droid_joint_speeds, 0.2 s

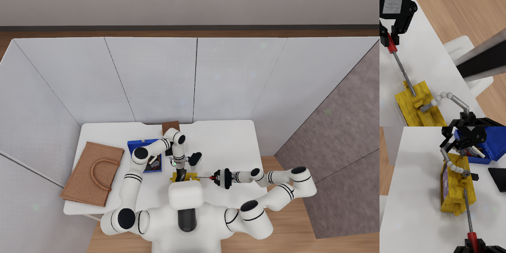R joints 39 57 7 102 -22 4 -124, 271 -161 101, 25 54 -80, 96 -5 27, 14. L joints -89 -104 -29 -39 65 -86 72, 235 23 138, -43 -6 -90, -81 47 35, 8. Camera -106 12 1395, 49 -3 -87, -3 -100 2

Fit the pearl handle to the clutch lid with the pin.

[0.06, 0.04, -0.03, 0.04, 0.03, -0.05, 0.03, 1.00, -0.01, -0.11, 0.00, 0.29, -0.02, -0.06, 0.28, 1.00]
